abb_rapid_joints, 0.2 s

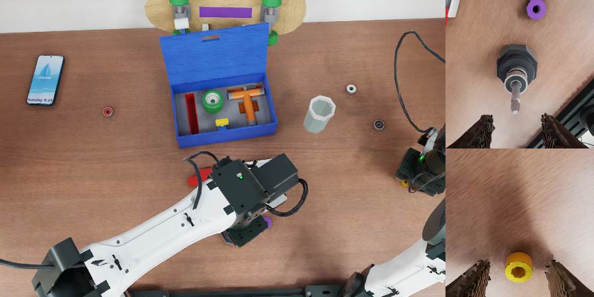R joints -34 107 64 -46 -1 0, 266 -428 18, 1 0 -100, -56 -83 0, 41. L joints -58 95 80 -75 0 -1, 158 -3 149, 0 -1 -100, -84 -54 0, 37. Camera 23 20 891, 37 0 -93, -3 -100 -1
T_ROB_R: MoveAbsJ [-34.2,107.2,64.0,-46.2,-0.8,0.2], vmax, fine, tool0;
T_ROB_R: g_MoveTo 40.8;
T_ROB_L: MoveAbsJ [-58.1,95.2,80.2,-74.9,0.2,-1.0], vmax, fine, tool0;
T_ROB_L: g_MoveTo 37.0;

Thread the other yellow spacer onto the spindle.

T_ROB_R: MoveAbsJ [-34.4,108.1,63.9,-45.8,-0.9,0.0], vmax, fine, tool0;
T_ROB_R: g_MoveTo 41.2;
T_ROB_L: MoveAbsJ [-58.1,95.2,80.3,-75.0,0.2,-1.0], vmax, fine, tool0;
